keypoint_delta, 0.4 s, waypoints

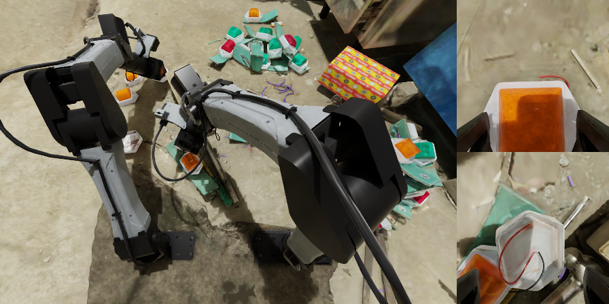R -116 489 239, -43 90 8, 29 5 96, 75. L -269 516 538, 20 79 58, 95 0 -32, 63. Camera 563, 1 93 37, 100 -1 0

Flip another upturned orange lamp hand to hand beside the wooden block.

R483500501515512501516501510 L498487485506502494497504497
